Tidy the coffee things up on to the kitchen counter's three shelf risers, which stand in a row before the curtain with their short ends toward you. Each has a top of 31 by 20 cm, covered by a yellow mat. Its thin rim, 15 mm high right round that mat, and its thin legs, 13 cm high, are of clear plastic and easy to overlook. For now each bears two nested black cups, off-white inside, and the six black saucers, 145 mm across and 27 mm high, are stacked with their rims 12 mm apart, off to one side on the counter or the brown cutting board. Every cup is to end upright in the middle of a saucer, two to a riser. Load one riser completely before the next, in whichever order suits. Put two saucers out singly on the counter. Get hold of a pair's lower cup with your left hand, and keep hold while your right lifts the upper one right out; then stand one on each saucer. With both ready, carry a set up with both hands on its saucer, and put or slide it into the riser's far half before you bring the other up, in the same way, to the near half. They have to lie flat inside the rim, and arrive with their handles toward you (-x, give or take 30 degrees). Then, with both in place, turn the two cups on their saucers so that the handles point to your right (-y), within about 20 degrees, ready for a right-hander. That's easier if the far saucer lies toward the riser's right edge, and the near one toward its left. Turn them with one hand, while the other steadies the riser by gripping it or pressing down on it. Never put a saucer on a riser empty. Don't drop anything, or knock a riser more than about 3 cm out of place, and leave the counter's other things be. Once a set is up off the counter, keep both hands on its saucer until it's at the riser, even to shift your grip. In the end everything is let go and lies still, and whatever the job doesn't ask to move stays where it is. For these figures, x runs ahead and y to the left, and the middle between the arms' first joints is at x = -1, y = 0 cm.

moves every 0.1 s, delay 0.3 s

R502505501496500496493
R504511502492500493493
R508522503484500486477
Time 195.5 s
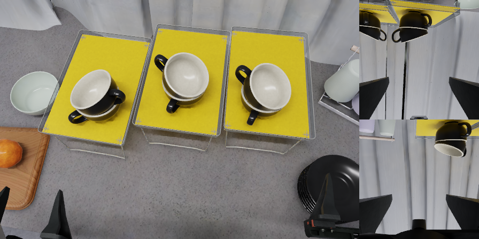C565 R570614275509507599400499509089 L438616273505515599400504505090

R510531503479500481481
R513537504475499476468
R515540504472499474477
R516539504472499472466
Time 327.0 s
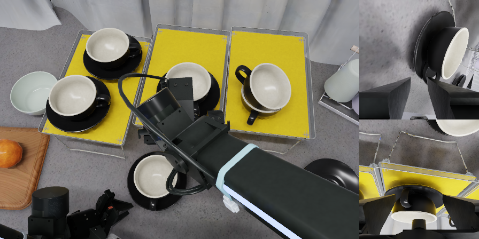C565 R503642315503579561400502502078 L472673276565564541545424546024

R502508502 L496512496496497504500
R501503498 L495510494496497504500
R501504497500500497500 L495510493496497504500
R501504496500500497500 L496510493496497504500
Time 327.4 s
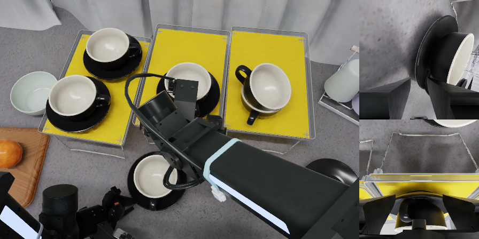C565 R503648319506578563401496513078 L474676279565563543545423545024

R501504496500500497500 L496510493496497504500
R500503497 L497507495497498503500
R500502499 L498504497
R501502499 L499503498
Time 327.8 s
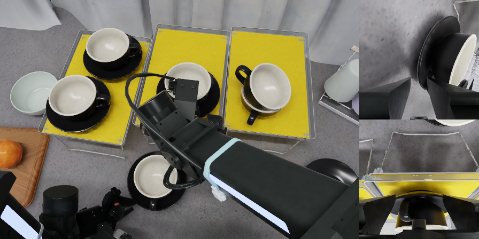C565 R503648319506577563401497514078 L473678278563565542546425547024

L499502498
hold
hold
hold
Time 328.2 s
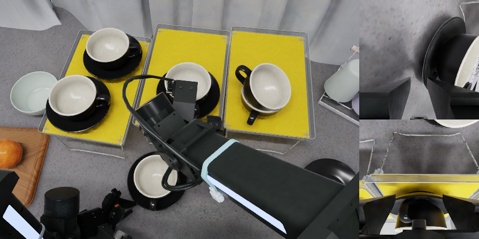C565 R503648319507577563401498514078 L473679278562566542546426549024

hold
R499504502500501500500
R498508505500502500500
R498509509
R500507513500502500500
R502503521
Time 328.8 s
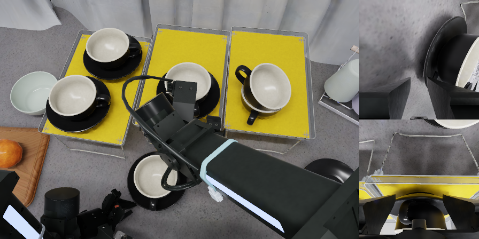C565 R503649319508577563401499514078 L473679277562567542546426549024

R506501528
R506498534
R506497536
R507497536
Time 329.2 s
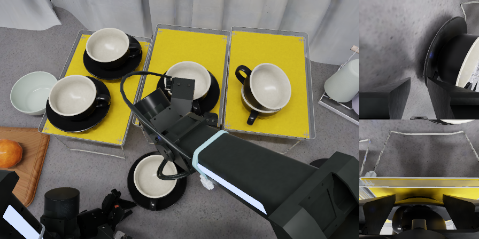C565 R503652324510578562401500516078 L473679277562567542546426549024

R507497536
R507498536
R507498536
R507498533
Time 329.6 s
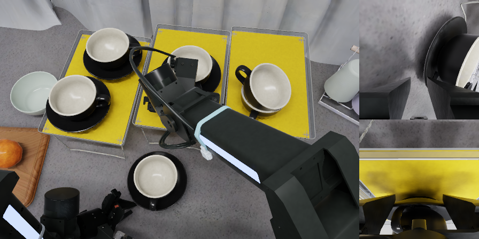C565 R505652336510578562401499516078 L472679277562567542546426549024

R507498531
R506499525
R505499520
R503499511
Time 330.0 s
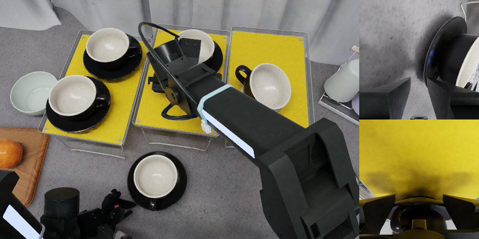C565 R507652349510578562401499516078 L472679277562567542546426549024

R501499506
R501499503
R501499503
R501499504
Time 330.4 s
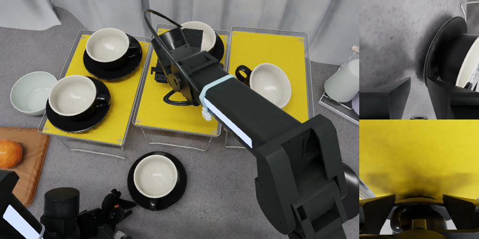C565 R508652354510578561401499516078 L472679277562567542546426549024

R501499503
R501499503
R501499503
R500499502
hold
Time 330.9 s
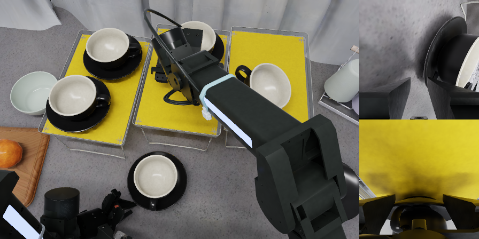C565 R508652355510578561401500516078 L472679277562567542546426549024

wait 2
R499493492
R497486483
R495475468501496498500
R490468457502492497500
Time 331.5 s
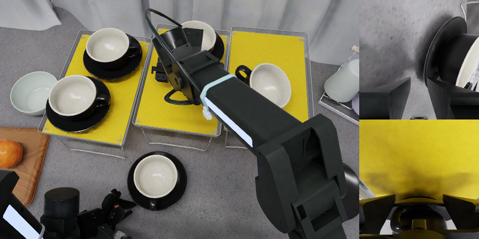C565 R508652355509578562401499516078 L472679277562567542546426549024

R490477450504482493487
R494489449506475489487
R496501450507471486482
R494503451508469486488
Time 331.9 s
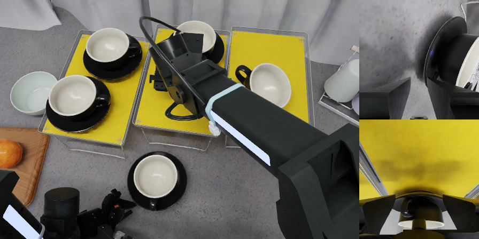C565 R507644343508576564400501510076 L472679277562567542546426549024

R492504452509467487483
R492505453509467487488
R492508456509466487483
R492511457509466486489
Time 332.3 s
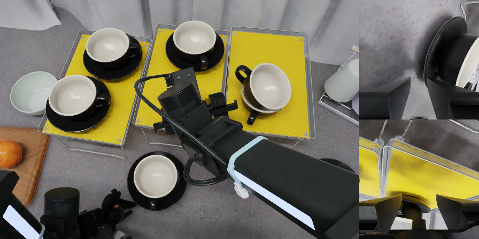C565 R508644323497570571404519477054 L472679277562567542546426549024

R492514459510465486484
R492516459510465486489
R491517460510465486494
R490517461510465486500
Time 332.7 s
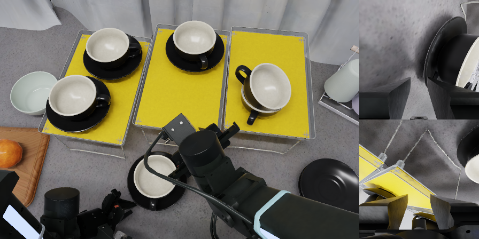C565 R509649307480565573425538446034 L472679277562567542546426549024

R489519461510464485500
R489520461510464485500
R489523460510464485500
R488523461510464485500
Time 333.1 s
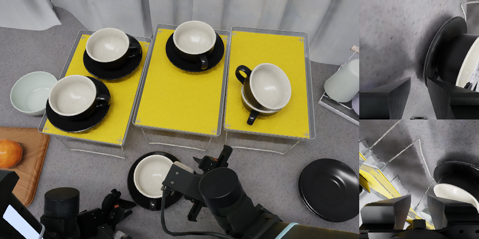C565 R508657294463562569460556428026 L472679277562567542546426549024

R487525463509463485500
R487526466509463485500
R487529474507467487500
R486530482506472489500
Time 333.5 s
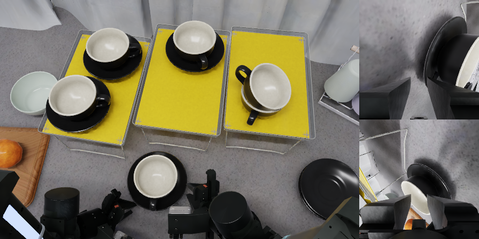C565 R506666282449564558505569428026 L472679277562567542546426549024

R487527492503482494500
R489524498500490498500
R493514497499495500500
R497505494498497500500
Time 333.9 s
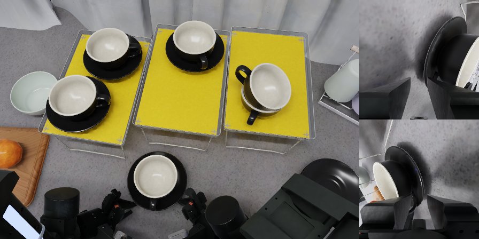C565 R502676277442568545539572443026 L472679278562567542546426549024

R499501492497497501500
R500502492497498500500
R499502491497498500500
R499502491497498500500
